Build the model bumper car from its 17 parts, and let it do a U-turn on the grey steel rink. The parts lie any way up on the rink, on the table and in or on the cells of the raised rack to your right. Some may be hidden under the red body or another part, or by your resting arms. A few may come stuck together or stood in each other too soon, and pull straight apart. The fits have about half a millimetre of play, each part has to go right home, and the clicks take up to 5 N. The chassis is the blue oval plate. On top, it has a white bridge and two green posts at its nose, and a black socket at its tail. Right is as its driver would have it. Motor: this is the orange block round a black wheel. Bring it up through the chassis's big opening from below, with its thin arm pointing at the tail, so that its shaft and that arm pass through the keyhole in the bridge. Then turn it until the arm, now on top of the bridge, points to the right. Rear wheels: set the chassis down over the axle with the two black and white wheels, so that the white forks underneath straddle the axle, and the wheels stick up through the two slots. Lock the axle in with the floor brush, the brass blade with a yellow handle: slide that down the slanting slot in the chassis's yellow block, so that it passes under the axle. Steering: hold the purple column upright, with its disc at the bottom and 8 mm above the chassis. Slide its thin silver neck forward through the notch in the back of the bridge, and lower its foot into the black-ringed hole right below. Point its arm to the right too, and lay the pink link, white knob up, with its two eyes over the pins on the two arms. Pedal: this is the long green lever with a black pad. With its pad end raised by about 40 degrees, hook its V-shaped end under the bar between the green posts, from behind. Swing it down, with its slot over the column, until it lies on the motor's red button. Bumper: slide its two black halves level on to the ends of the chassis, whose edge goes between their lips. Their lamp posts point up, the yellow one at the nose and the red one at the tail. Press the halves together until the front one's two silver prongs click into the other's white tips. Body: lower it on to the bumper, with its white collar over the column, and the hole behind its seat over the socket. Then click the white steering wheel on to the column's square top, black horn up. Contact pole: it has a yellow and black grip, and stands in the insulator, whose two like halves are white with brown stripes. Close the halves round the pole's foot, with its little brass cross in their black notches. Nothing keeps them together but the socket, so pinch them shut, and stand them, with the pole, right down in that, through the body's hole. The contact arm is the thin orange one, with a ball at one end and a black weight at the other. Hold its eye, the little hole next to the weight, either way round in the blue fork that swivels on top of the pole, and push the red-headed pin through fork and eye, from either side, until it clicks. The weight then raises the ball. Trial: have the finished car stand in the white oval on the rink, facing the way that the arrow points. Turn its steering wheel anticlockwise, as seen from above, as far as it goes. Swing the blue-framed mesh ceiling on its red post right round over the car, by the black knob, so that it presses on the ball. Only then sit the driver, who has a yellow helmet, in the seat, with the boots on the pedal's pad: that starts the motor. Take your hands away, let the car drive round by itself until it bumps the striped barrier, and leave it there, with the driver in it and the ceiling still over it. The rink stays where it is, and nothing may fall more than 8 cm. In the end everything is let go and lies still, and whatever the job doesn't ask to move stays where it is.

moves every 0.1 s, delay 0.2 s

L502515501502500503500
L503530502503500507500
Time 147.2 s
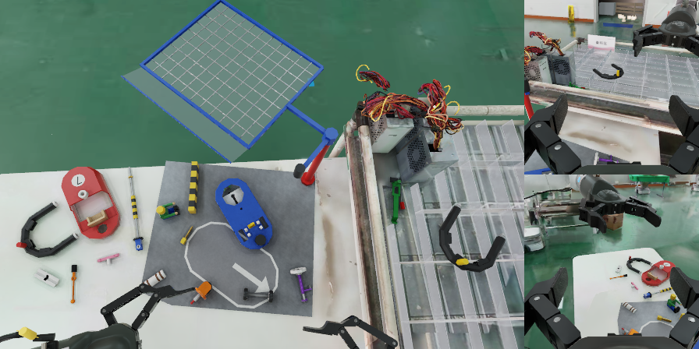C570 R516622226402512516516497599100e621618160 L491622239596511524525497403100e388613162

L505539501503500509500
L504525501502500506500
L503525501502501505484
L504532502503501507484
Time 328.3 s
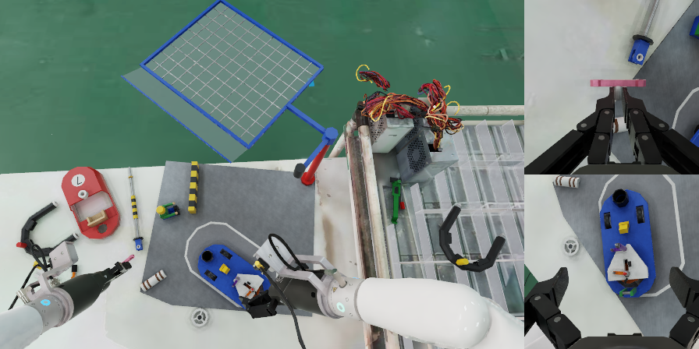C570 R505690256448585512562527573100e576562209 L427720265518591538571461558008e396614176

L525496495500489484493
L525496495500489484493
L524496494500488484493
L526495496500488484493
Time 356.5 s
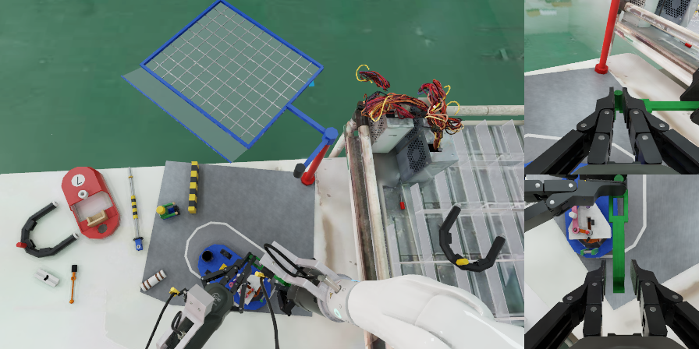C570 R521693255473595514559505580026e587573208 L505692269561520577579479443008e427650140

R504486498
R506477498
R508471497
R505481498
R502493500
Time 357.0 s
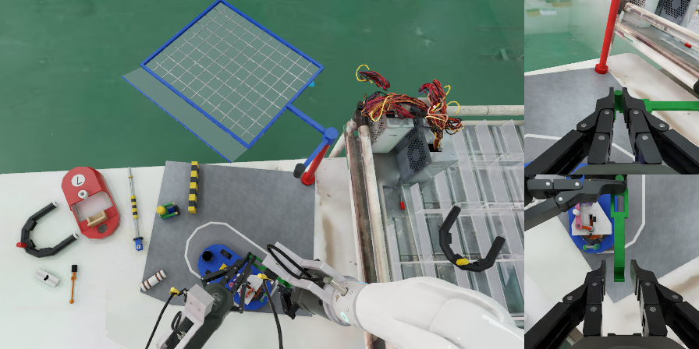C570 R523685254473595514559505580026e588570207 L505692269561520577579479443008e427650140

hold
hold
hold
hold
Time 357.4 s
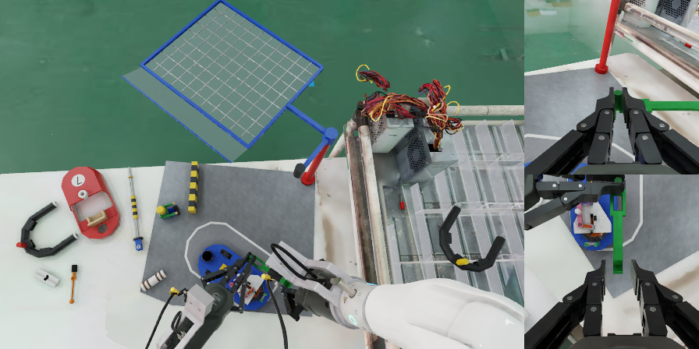C570 R524683254473595514559505580026e591567205 L505692269561520577579479443008e427650139

R514493500500499503514 L497500498504500504493
R526486500500498505514 L495500496507500508493
R535483501500500505510 L496502494507500508493
R531488499501498510520 L496500494508500510493
R531495498502496514518 L494500494510500512493e507501488
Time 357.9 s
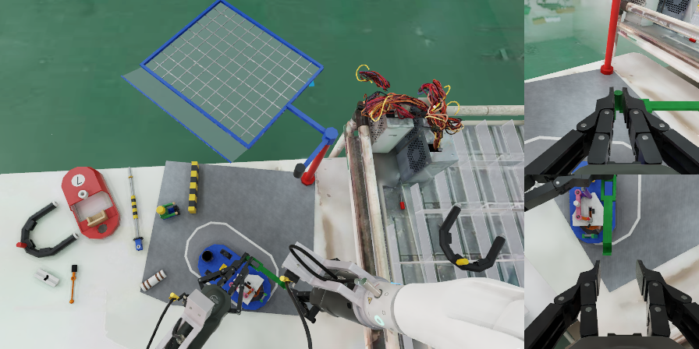C570 R532679254468594513556507582039e599570201 L503692268559519578581491441008e429651137

R514514495501498514532 L494501493509500511493
R490525493500499513523 L494501494507499509493
R481524494500498510515 L496501495506500508493
R479522497501499507523 L498499496506500508493
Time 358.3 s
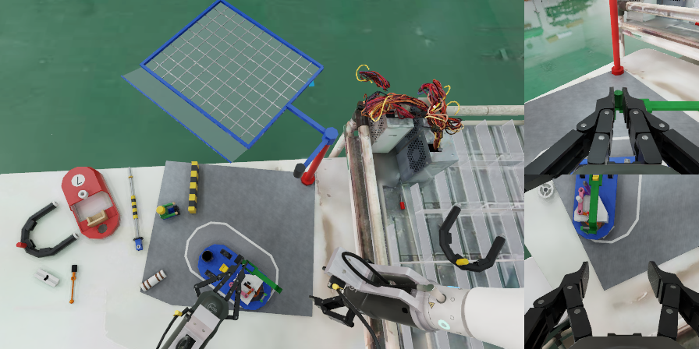C570 R536682252450586513548514586073e611579193 L499692266556518581580513442008e432651132

R473521499502499506520 L496500496507500508493
R471523497501498506514 L496501495507500508493
R471521498501498506508 L496502495506499508493e501499493
R472518498501499505505 L497501495505499508493e498498493
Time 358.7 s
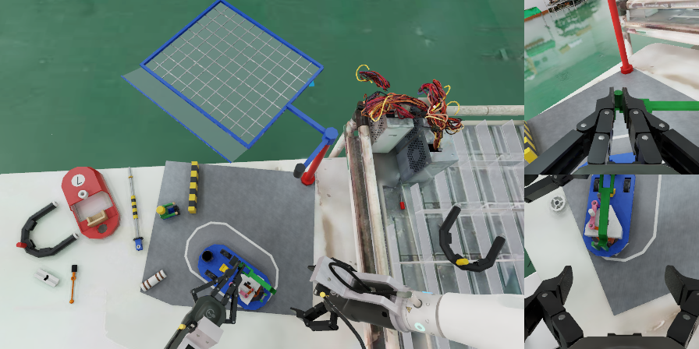C570 R527691251442581514545517588095e610589192 L498692265554516583578528444008e435652129

R476515498500499503500 L496502495503500506493
R480512499500499503500 L496501498503500505493
R486508501 L498501498502500504493
R494504500 L497501495505499508493
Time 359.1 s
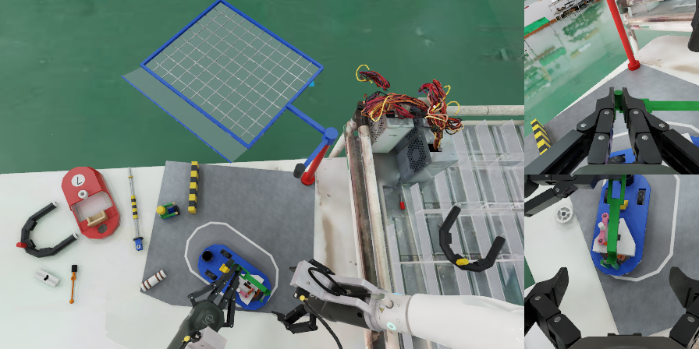C570 R518697251438577513542519589100e608596194 L496691263552516584575540447008e436652126

R497500501 L494501494509499512493
L497501495505500507493e501499495
L498504497503500505493e496499498
L496505497504499506493
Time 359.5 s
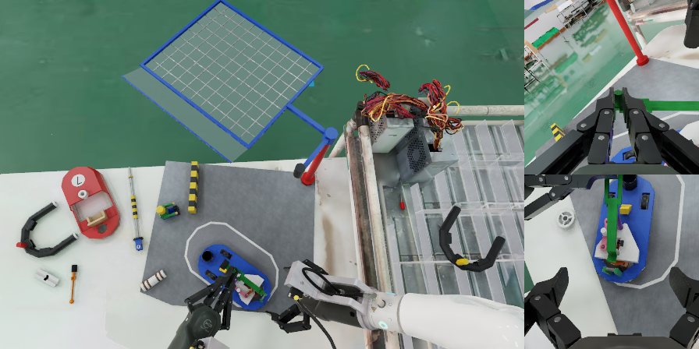C570 R516699250437577513542519589100e606597194 L494692262550514586570553451008e438652124

L497505498502499503493
L501505498
L500507500e495500504
L500508500e494500505
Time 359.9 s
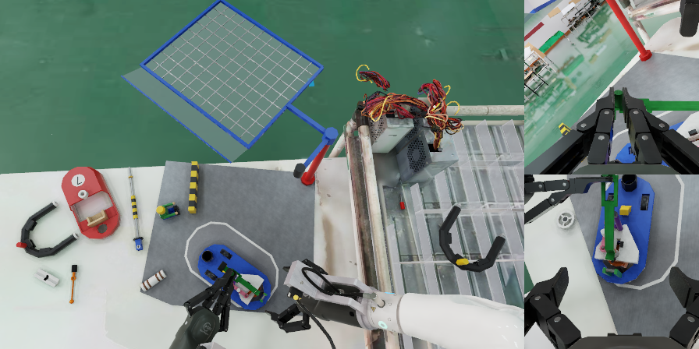C570 R516698251437577513542519589100e606597194 L493693261548514586567558453008e438652123

L500507500
L500504500
hold
hold
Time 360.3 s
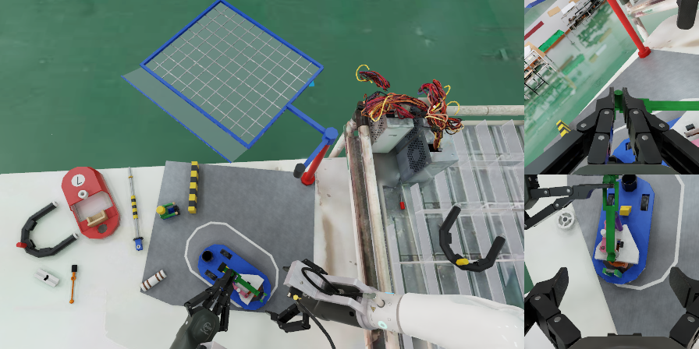C570 R516698251437577513542519589100e606597194 L493696261548514587567558453008e437652125

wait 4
L502504499
L503508499500501501493
L501507500
L501505500
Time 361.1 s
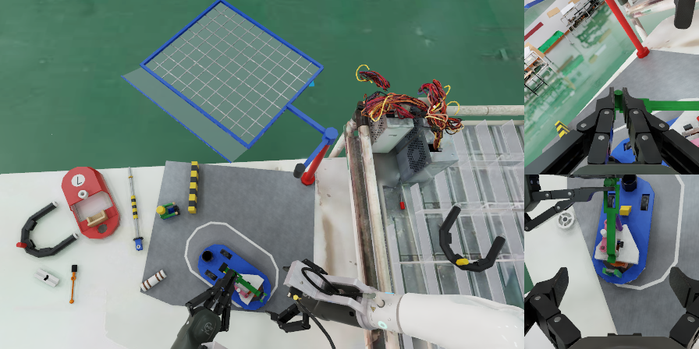C570 R516698251437577513542519589100e606597194 L494697260549514586566558453008e438652125

L501506499
L502505499e493499505
L502502499e491499503
L502503498
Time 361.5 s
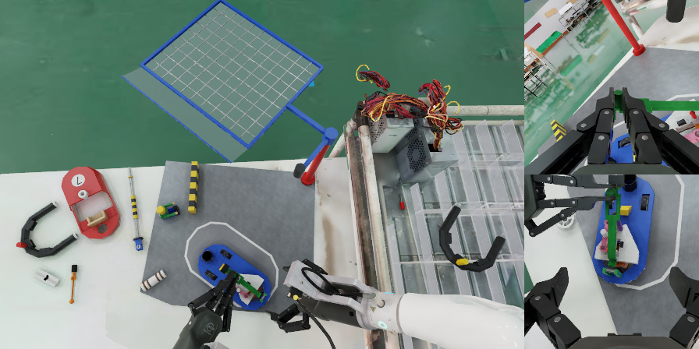C570 R516698251437577513542519589100e606597194 L495699260549514586566559453008e438652127

L501504498
L500502499
L500501499
hold
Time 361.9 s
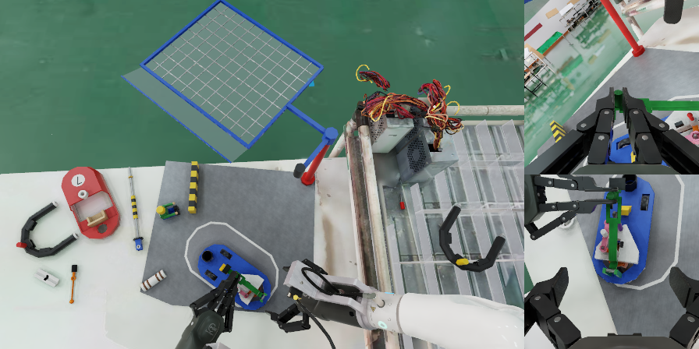C570 R516698251437577513542519589100e606597194 L495700260549514586566559453008e437652127

L502501497
L504501496
L505500495500501500493
L505498496e495499499
L502501498498500496493
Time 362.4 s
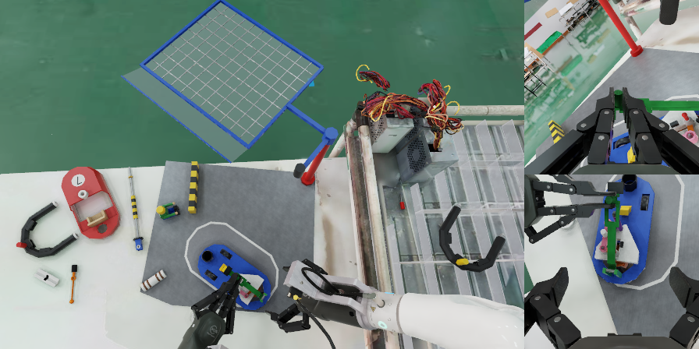C570 R516698251437577513542519589100e606597194 L496700259549514586566558453008e437652126

L497505501495500493493
L495506503495500493493
L495505503496500494493
L496505502496500495493e489498509
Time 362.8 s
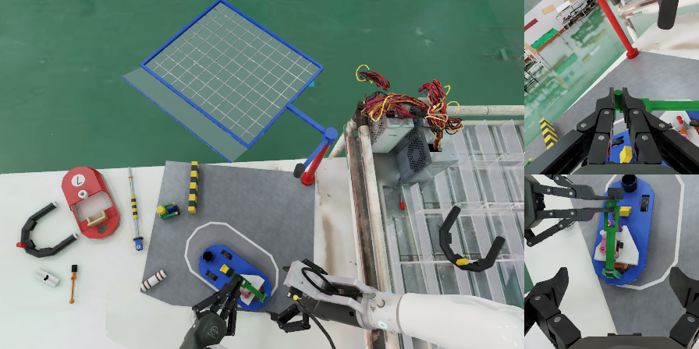C570 R516698251437577513542519589100e606597194 L496701259550515585570551450008e434652128

L498503501e490498506
L498502500
hold
hold
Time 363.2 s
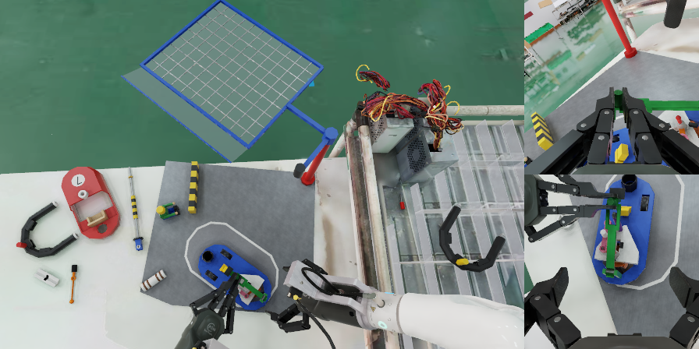C570 R516698251437577513542519589100e606597194 L496702259551515585572546448008e432651130

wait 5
L499501501499500498493
L498503501498500496493
L498503501498500495492
L498503501498500495492
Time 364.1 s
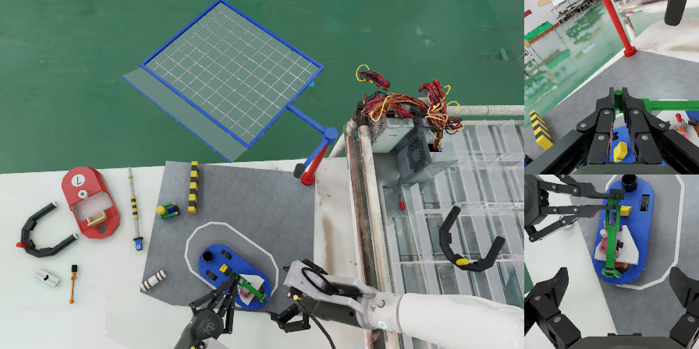C570 R516698251437577513542519589100e606597194 L495703259551515584573543447008e431651131

L498503502498500495492
L498503502498500495492
L498503502497500496492
L499502501497500496492e492498507
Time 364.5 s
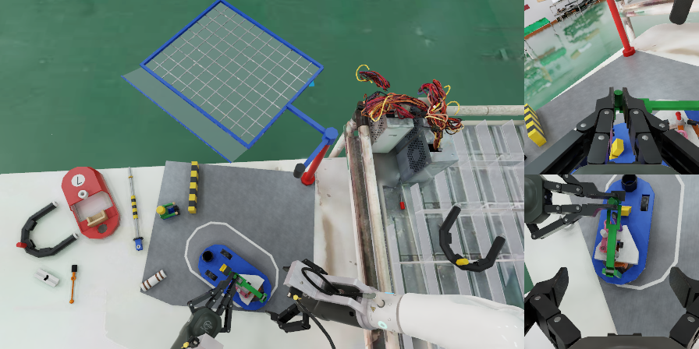C570 R516698251437577513542519589100e606597194 L494705260552515584576536446009e430651134

L499502501497500496492e492498509
L498504501497500495492
L498504502497500495492
L498504502497500495492
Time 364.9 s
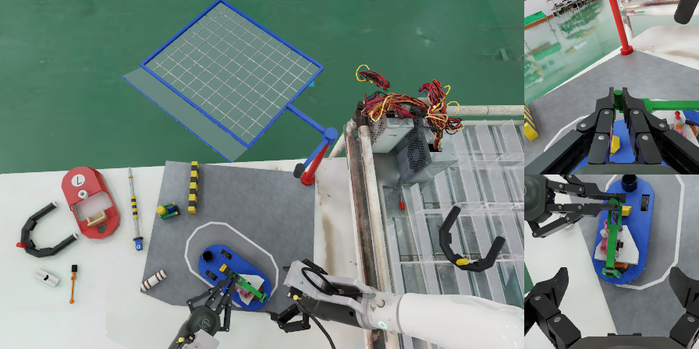C570 R516698251437577513542519589100e606597194 L494706260553515583578529445009e429651137

L499505502496500493492
L498507502495500492492
L499504501497500495492
L501503501498500496492
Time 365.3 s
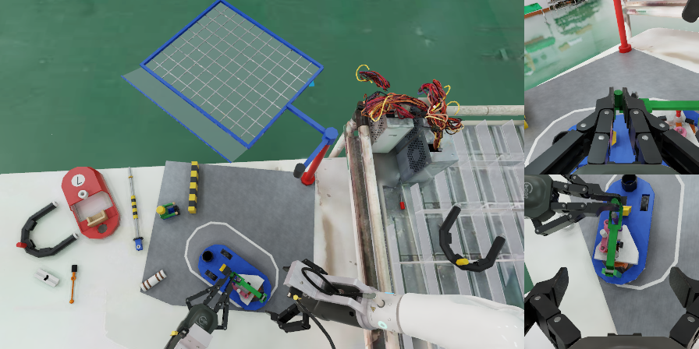C570 R516698251437577513542519589100e606597194 L492709261554516582580518443009e428651141

L502504501496500494492
L502504501496500494492
L501504501497501494492e501499515
L500505501496501493492e503499518
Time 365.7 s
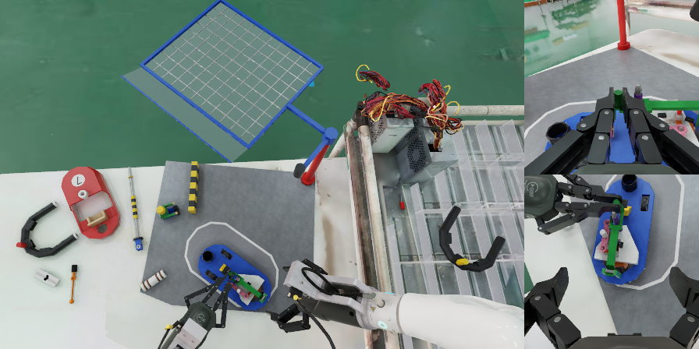C570 R516698251437577513542519589100e606597194 L492711261555516582581509443009e429651145

L500505501497500495492
L502502500
L504500499
L503499500
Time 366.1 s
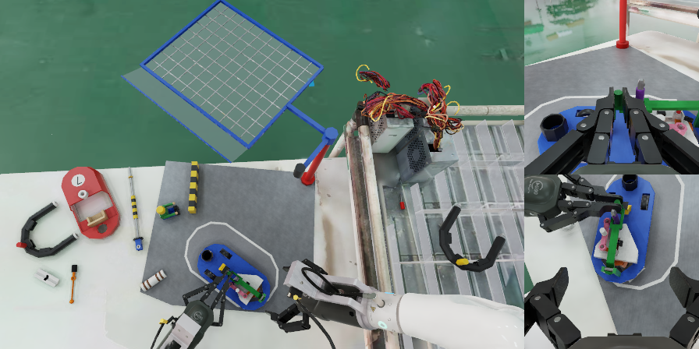C570 R516698251437577513542519589100e606597194 L491713261557516581582502442009e430651149

L502499500
L502500500
L502500500
L502499500
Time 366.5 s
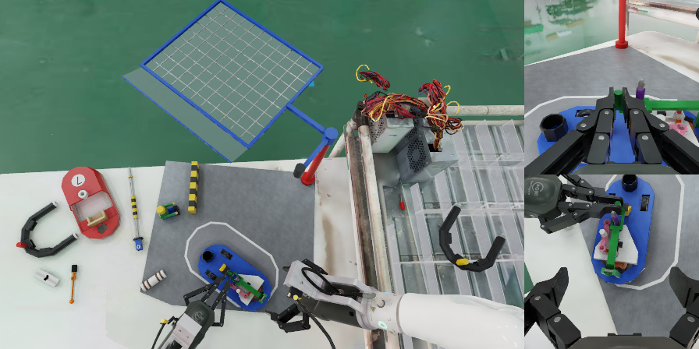C570 R516698251437577513542519589100e606597194 L491713261557516581582502442009e430651150

L503499500
L503499500
hold
hold
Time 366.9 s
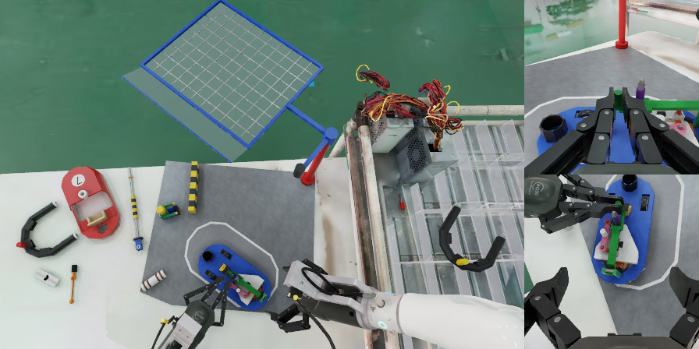C570 R516698251437577513542519589100e606597194 L492712262557516581582502442009e430651150

hold
hold
hold
hold
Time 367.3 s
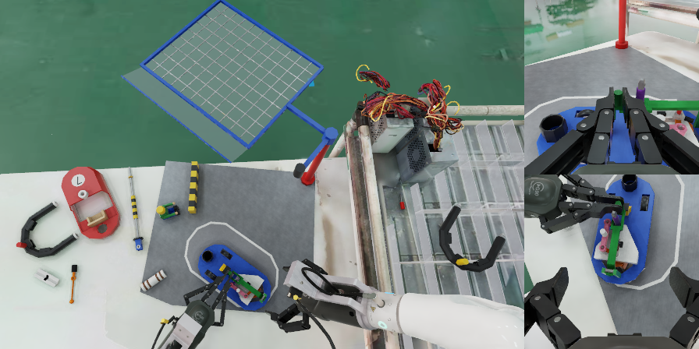C570 R516698251437577513542519589100e606597194 L492712262557516581582502442009e430651150

hold
hold
hold
hold
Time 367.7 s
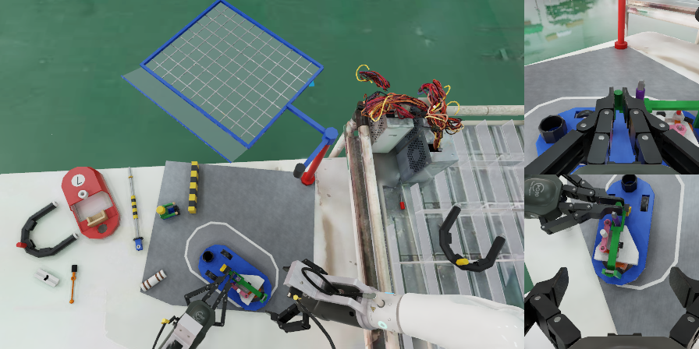C570 R516698251437577513542519589100e606597194 L492712262557516581582502442009e431651150

hold
hold
hold
hold
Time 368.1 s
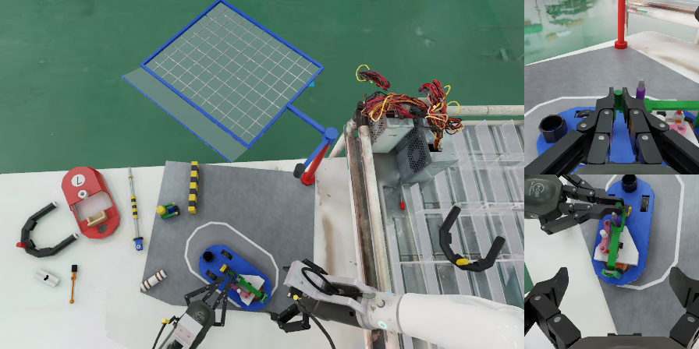C570 R516698251437577513542519589100e606597194 L492712261557516581582502442009e431651150

hold
hold
hold
hold
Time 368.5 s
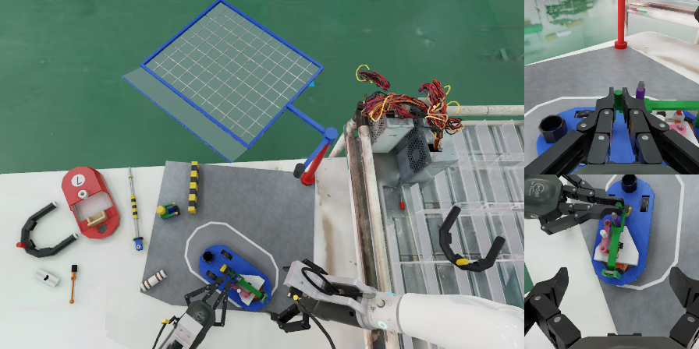C570 R516698251437577513542519589100e606597194 L492712261557516581582502442009e431651150

hold
hold
hold
hold
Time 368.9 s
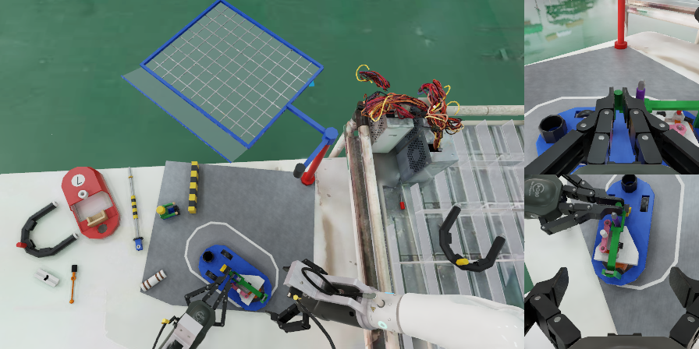C570 R516698251437577513542519589100e606597194 L492712261557516581582502442009e431651150

hold
hold
hold
hold
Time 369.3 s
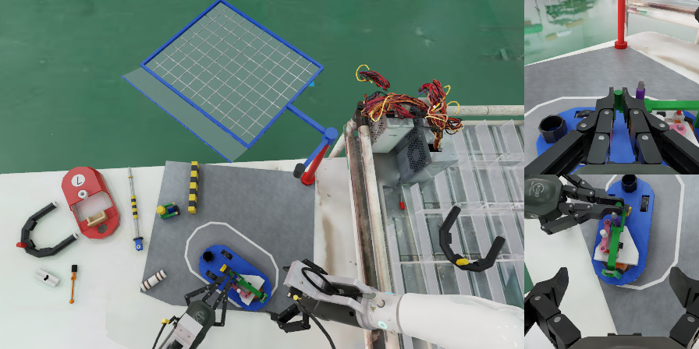C570 R516698251437577513542519589100e606597194 L492712261557516581582502442009e431651150

hold
hold
hold
hold
